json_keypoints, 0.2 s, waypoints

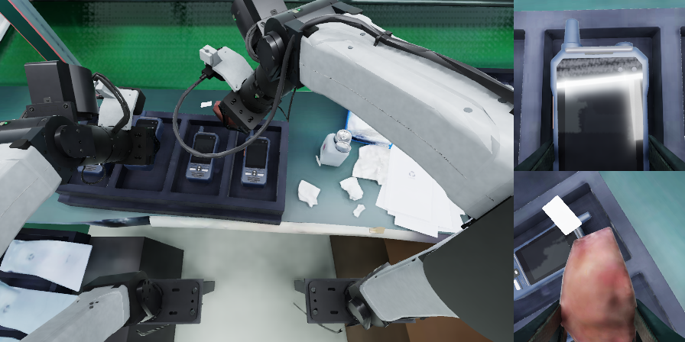R 331 36 156, 18 45 -87, 82 -56 -12, 42. L 296 230 113, 51 -3 -86, -9 -100 -1, 54. Camera 47 -3 546, 40 -1 -92, 0 -100 1
{"right": {"points": [309.2, -18.5, 260.5, 305.9, 53.3, 159.5, 356.7, 18.3, 152.1]}, "left": {"points": [235.4, 233.7, 216.0, 293.0, 192.6, 112.2, 299.3, 266.5, 113.0]}}

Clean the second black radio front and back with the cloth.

{"right": {"points": [309.1, -18.4, 260.7, 323.0, 41.5, 157.1, 339.4, 30.2, 154.8]}, "left": {"points": [226.4, 233.0, 180.8, 281.9, 212.0, 75.2, 284.8, 245.3, 75.3]}}
